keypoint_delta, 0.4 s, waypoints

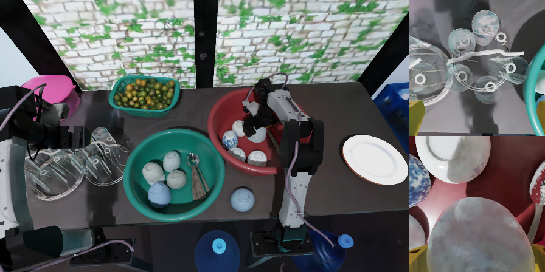R 216 779 567, -4 100 9, 87 -1 49, 79. L -421 565 377, -2 89 45, 100 -1 6, 94. Camera 865, -1 82 57, 100 1 0

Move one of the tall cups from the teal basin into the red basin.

R499545496536500515464501474 L500500500
